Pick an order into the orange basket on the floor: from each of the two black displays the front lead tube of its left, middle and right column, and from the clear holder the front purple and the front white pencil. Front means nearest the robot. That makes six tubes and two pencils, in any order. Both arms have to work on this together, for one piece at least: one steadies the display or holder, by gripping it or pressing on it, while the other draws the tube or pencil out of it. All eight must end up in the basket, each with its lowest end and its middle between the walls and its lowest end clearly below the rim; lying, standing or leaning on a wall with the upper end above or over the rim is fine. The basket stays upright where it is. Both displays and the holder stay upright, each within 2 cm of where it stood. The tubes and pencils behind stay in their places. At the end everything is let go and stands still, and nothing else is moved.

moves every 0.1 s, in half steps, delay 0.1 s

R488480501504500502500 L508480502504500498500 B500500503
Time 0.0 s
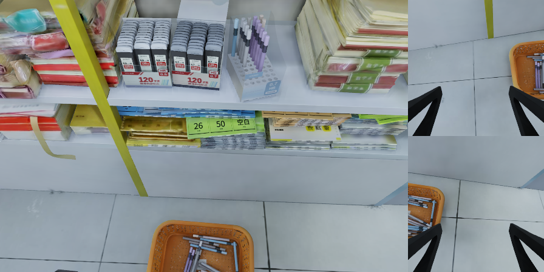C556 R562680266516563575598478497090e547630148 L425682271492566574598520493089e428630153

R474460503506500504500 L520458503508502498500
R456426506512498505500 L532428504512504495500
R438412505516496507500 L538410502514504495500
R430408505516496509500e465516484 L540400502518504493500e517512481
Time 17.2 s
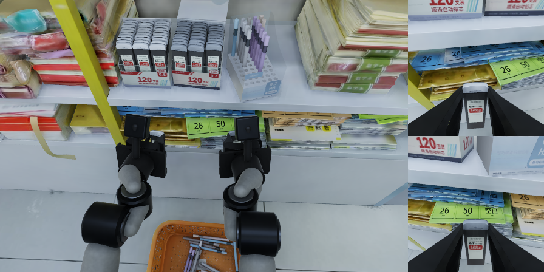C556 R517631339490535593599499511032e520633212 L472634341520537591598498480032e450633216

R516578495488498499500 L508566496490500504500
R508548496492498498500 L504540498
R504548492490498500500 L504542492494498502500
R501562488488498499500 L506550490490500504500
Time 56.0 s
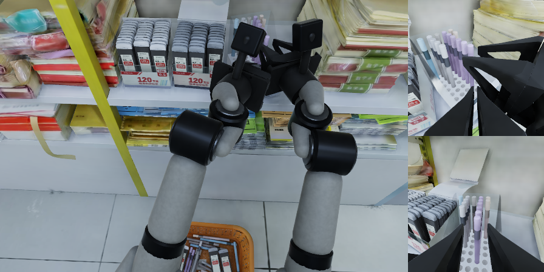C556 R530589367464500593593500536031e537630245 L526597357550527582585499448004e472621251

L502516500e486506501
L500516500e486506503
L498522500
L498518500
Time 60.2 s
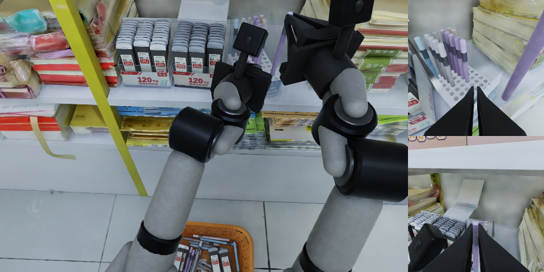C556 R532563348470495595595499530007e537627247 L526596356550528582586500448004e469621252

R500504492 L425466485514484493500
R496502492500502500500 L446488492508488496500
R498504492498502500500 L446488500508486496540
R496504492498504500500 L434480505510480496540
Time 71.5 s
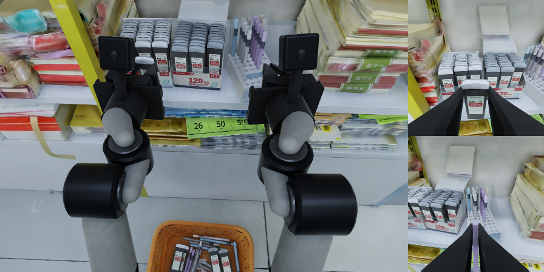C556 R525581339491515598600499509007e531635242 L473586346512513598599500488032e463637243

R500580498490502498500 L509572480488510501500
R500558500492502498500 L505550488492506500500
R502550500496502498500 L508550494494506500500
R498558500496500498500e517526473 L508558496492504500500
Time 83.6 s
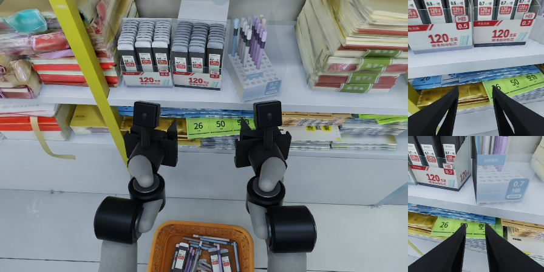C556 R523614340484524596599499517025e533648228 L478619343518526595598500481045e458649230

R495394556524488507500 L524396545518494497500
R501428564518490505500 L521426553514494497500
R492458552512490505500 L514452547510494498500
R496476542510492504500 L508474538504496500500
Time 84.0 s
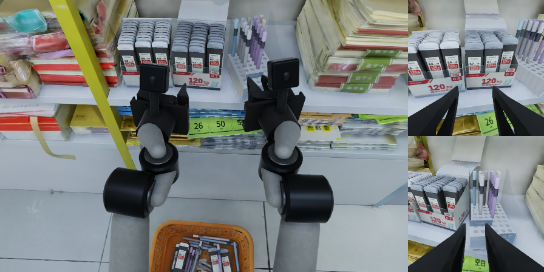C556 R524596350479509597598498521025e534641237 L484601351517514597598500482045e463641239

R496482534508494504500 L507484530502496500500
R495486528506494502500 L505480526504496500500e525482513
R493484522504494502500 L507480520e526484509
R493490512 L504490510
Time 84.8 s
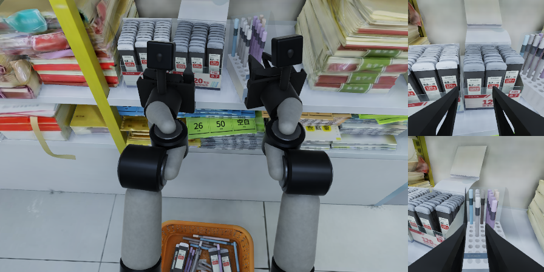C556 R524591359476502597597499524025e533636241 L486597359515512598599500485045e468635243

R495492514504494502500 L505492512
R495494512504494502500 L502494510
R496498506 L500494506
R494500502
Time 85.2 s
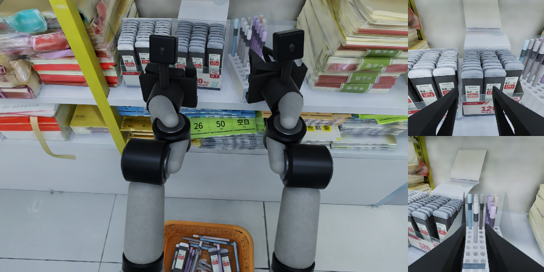C556 R524589361475500597597498525025e533635242 L487595361515511598599499485045e469633244

R494500502
R494500502
R494502500
hold
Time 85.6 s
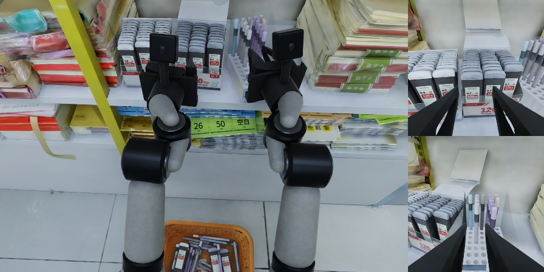C556 R524589361474500597597498526025e533634243 L487595362515511598599499485045e469633245

hold
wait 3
R497502518 L498504510
R496500532 L497504518
R494500534 L499504520
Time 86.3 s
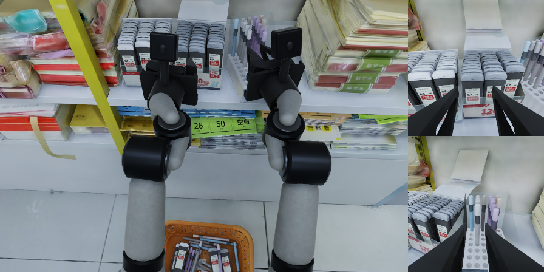C556 R523590364473500596596499527025e533633243 L487595363514511598599500486045e469632245

R493492526 L503500516
R495496518 L503500512
R499498516 L500498508
R501500516 L502500506
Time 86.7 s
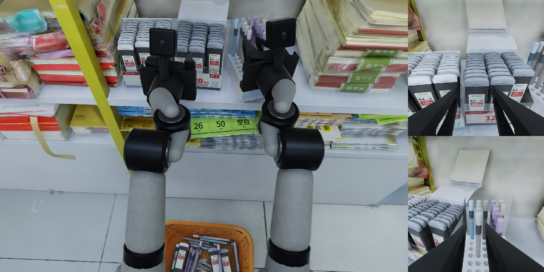C556 R522589369472500596596500528025e532630246 L486596366513511599599500487045e469630247

R499500516 L504500506
R499498514 L504500506
R499498514 L504502506
R500500510 L506500504
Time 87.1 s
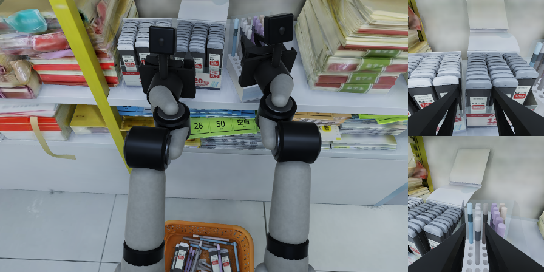C556 R521589372472500596596500528025e531627248 L485596367513511599599500487045e469630247

R500500504 L506500500
L506500500
L506500500
R504500502 L506500500
R504500502 L504500500
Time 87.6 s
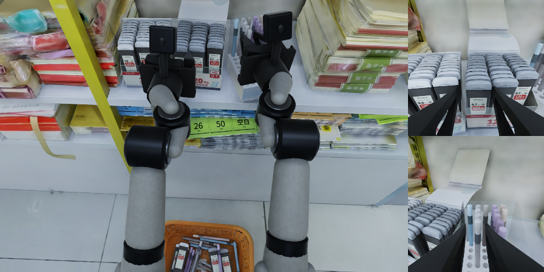C556 R521589372472500596596500528025e531627248 L486596368513511599599500487045e469629247

hold
hold
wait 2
R502502502 L504500500
R502504504 L506500502
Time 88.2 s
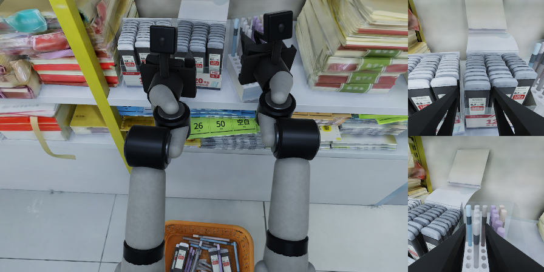C556 R521589373473500596596499527025e531626248 L486596368514511598599500486045e470629247

R502502502500500500481 L504500502502500500481
R500502500500500500481 L502502502502498500481
R500500500500500500493 L498504500500498500491
L496506500498498500495
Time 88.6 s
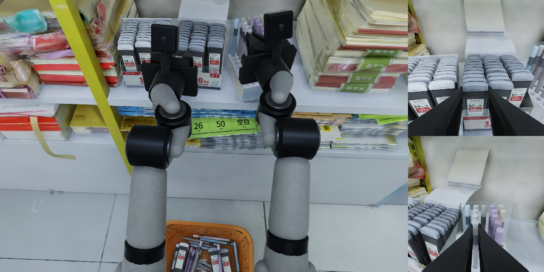C556 R522589373473500596596499527007e531626248 L487595368514509599599499486032e470629247

L496508500498498500495
L498506500498498500495
R500482500 L498478498498498500505
R500460500 L496448498
R498454498 L500426498
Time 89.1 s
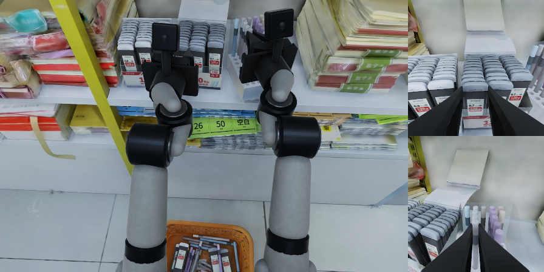C556 R522587373473500596596499527007e531625249 L487593368514511598599499486032e470628248

R496464498 L502432498
R498480500 L500452496
R500486500 L496466498
R498492500 L498474498
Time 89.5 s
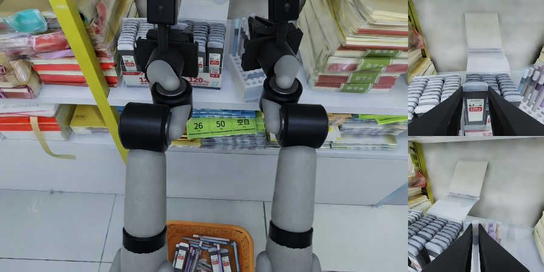C556 R522580373474499596596499526007e531622251 L487581367513510599599499487032e471621251

R496490500 L500478498e490488508
R498494500 L502484500e488490509
R500496500 L496484500
R498494500 L494496500
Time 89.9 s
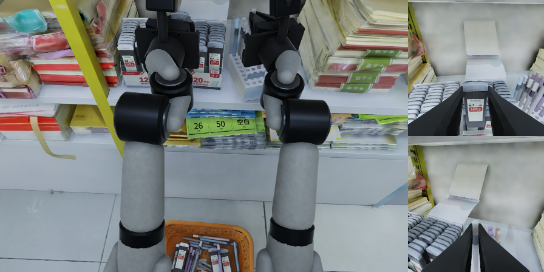C556 R522578373474499596596499526007e531620251 L488576367514509599599499486032e471619253

R498490500 L496502500
R496488500 L496504500
R498494500 L496506500
L496504500
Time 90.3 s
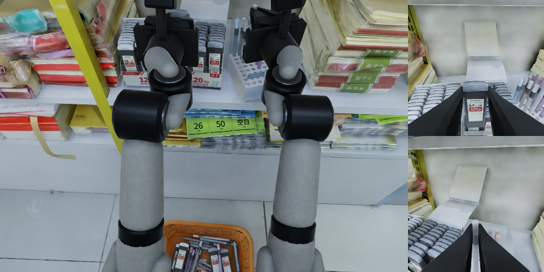C556 R522575373474499596596499526007e531619252 L488575367514510599599499486032e471618253

R498504500 L496502500
R498506500
R498504500
hold
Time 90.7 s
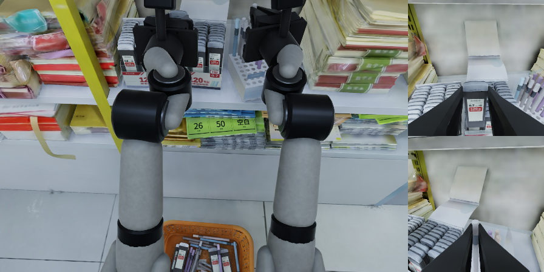C556 R522575373474500596596499526007e531619252 L487576367514510599599500486032e470618253

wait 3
R503498482506500502500 L499500470
R506496466510500504500 L497496440
R507498474508500502500 L500496456
R503502474506500502500 L490520464498502500500
R504490462510500502500 L482536449496504500500
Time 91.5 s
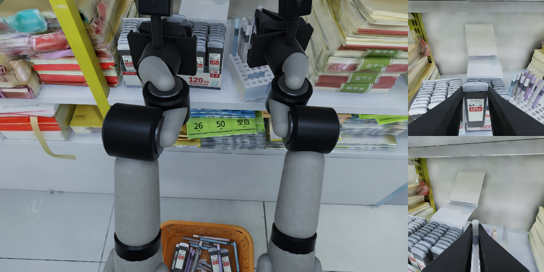C556 R524574368474494596597500526007e531623250 L486573359514509599599500486032e469623251

R504490462510500502500 L482536451
R505472472 L486542457496504500500
R503448478 L486548453494506500500
R501434480 L488546459494506500500
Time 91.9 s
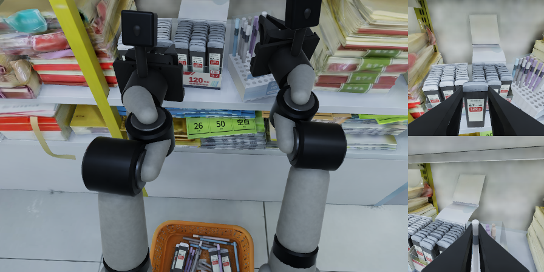C556 R525572363474492596596500526007e531627248 L481580349514512598599500486032e466631247

R506448456504500498500 L493552474492504502500
R513482435498500498500 L499556482492504502500
R517502427496500498500 L499560484492504500500
R510510453 L499546488494504500500
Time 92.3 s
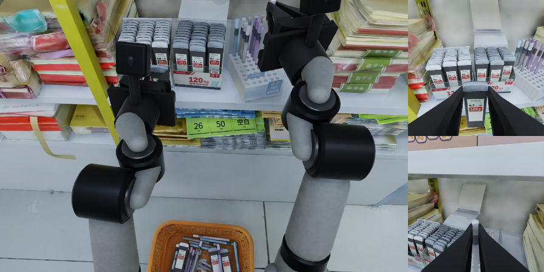C556 R526562353474491596596499526007e533626248 L478589344515516598599500485032e462637243

R498516466490510496500 L502552494494504500500
R490528466482518495500 L502566496492506500500
R488520467486518495500 L504564496492506500500
R495534470486518497500 L500568498492504500500
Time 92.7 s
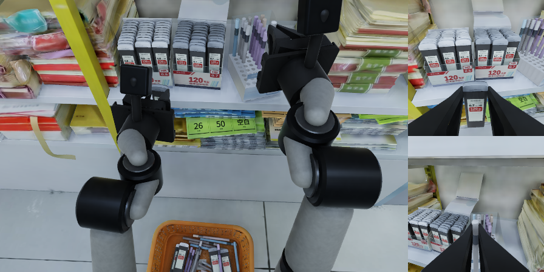C556 R525567345480501598598500520007e533629247 L478600343516522596599500484032e460642238

R497558470482520497500 L500568498494504500500
R493556474482514497500 L504560498494504500500
R499556484488508499500 L504562496492504500500
R502562492492506498500 L506558498492504500500
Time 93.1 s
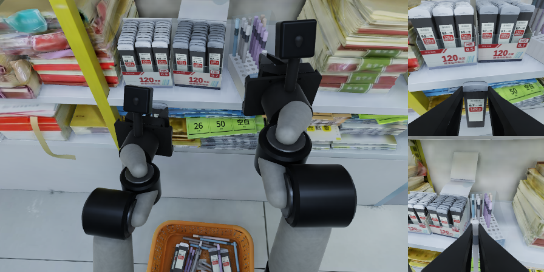C556 R523577340490514598599499511007e530632244 L476612342516527595599500483032e458646233

R500576494492504498500 L504560498492504500500
R504552496494502498500 L504548500494504500500
R506550496496502498500e517526477 L504548498496504500500
R500558496496500498500 L504554498494504500500
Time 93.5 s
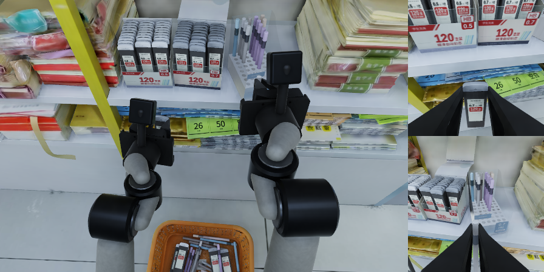C556 R523590340491520598600500509007e530638240 L476621342517531593598500482032e457649230

R500576496494500498500 L502566498492504500500
R502556498494502496500 L504550498494504500500
R502552498494502496500 L504546496494504500500
R500558498496500498500 L502554496492504500500
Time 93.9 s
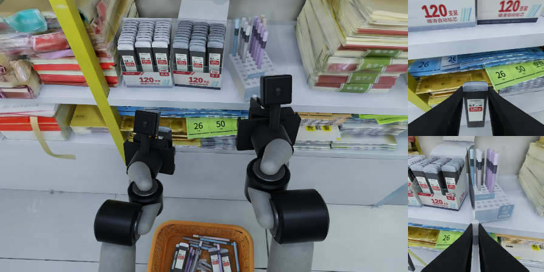C556 R523602339490524597599500510007e532643234 L476631341518536592598501481032e456651227

R500578498492500498500 L502564496492504500500
R502564498492500498500 L502550496494502500500
R496554498494500498500 L504546494492502500500
R496560498496500496500 L504552492490502500500
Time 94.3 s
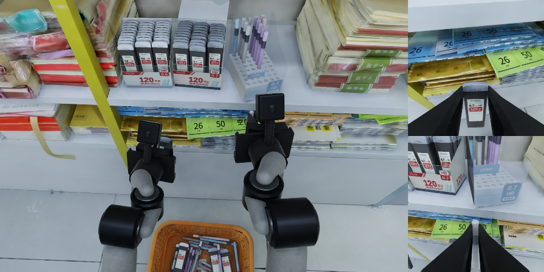C556 R523614339490529595599500510007e532647229 L475641341518541590598501480032e455653224

R494576498492498496500 L502562490488504501500
R502564498492500496500 L502550492492504500500
R500556498494500498500 L502548490492502500500
R498562498494500498500 L505552488490502500500
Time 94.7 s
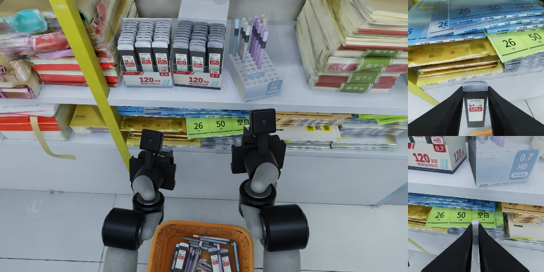C556 R522626339490534594599500511007e533650225 L475650339518546587598501479032e454654222

R496576496492498498500 L505564484486502501500
R498560496494498498500 L505548488490502500500
R496556494494498496500 L505546486488502503500
R494564492492500496500 L505554482486502503500
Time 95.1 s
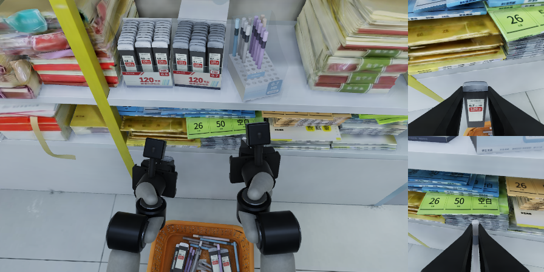C556 R522638339489538592599500512007e533653221 L475659337518552583598500479032e454655220

R492574490488498497500 L505564478484502503500
R496558490490500498500 L503548484488502503500
R495552488492500498500 L503546482486500503500
R491560486490500496500 L505552480484500503500
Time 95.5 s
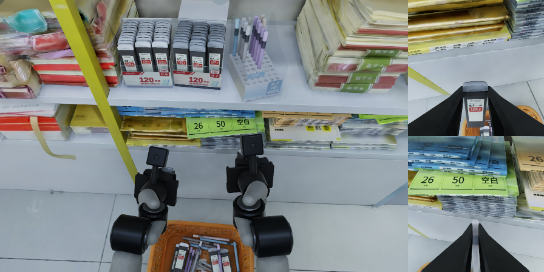C556 R521650337489545589599500513007e533654218 L475668334517560578598500479032e453656219

R491576482486500497500 L507560476484502503500
R497556486490500496500 L507544482488500503500
R497550484490502496500 L507544480488500503500
R493558480486502495500 L505550478484500503500
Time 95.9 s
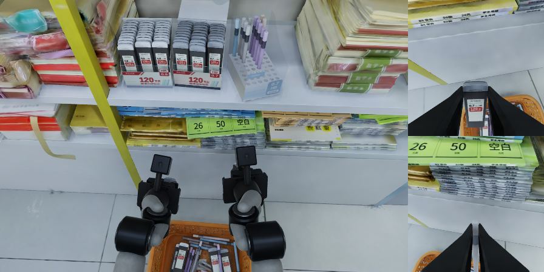C556 R519662334488552584599501513007e533656215 L475677331516568572598500479032e454656218

R491570476482500495500 L505560472482500503500
R495554480486500497500 L505542482488500503500
R495550480488502497500 L505540480488500503500
R493558476486502495500 L505548476484500503500
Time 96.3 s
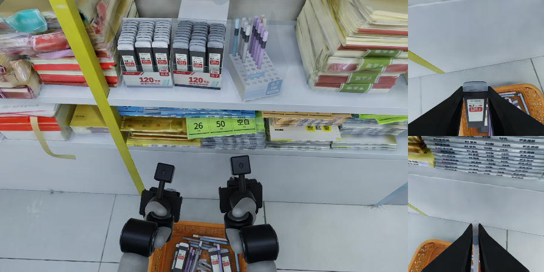C556 R518673331489561579599500513007e532656213 L476687326515575565598500479032e454656217

R489574470482500495500 L505556472482500505500
R493552478486500497500 L505540480488500503500
R495548478486502497500e484506493 L505538478488500503500
R493556474484502497500e480506493 L507546474484500503500
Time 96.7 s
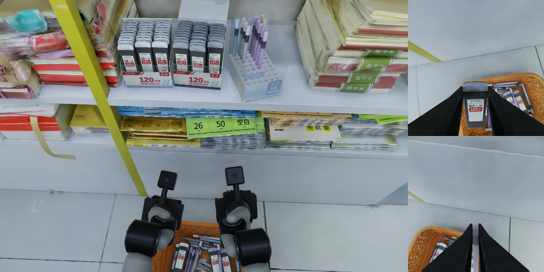C556 R517685326491570571599499513007e531657212 L476695322513581557598500479032e454656217

R485568469482500499500 L505556468482500505500
R489552474486498499500 L503538478488500503500
R489546476486498497500 L503538476488500503500
R489554472484500497500 L505546472484500503500
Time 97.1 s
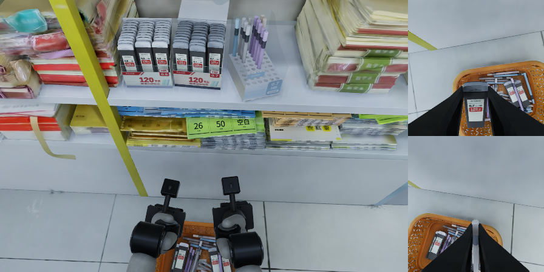C556 R515696321492577563599500512007e529657211 L476703317511587549598500479032e455656217

R486564467482500497500 L504554466480500505500
R493542478488500497500 L505536476488500503500
R495546474486500495500 L505534478488500503500
R493554470484500495500 L503542472484500503500
